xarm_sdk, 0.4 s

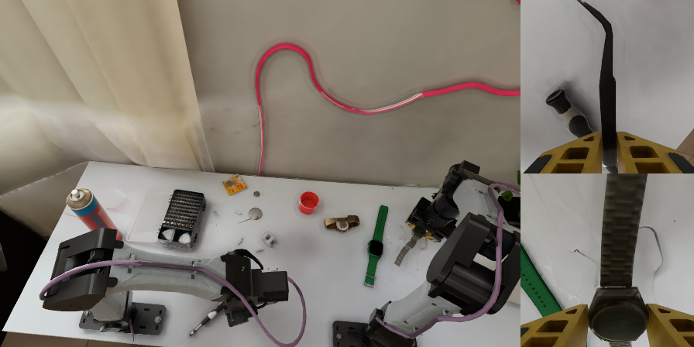R 276 -446 68, 2 0 -100, -58 -82 -1, 36. L 42 26 59, -1 1 -100, -92 -38 0, 8. Camera -95 -19 878, 53 2 -85, 8 -100 2
right.set_servo_cartesian([275.5, -445.6, 68.5, -179.4, -1.0, -35.3])
right.set_gripper_position(323)
left.set_servo_cartesian([42.5, 25.6, 59.5, 179.7, 0.6, -67.5])
left.set_gripper_position(76)

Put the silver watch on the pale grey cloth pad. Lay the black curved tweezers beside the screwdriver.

right.set_servo_cartesian([292.6, -482.9, 50.5, -180.2, 0.1, -36.4])
right.set_gripper_position(0)
left.set_servo_cartesian([17.1, 22.1, 30.0, 180.0, 0.0, -65.0])
left.set_gripper_position(0)
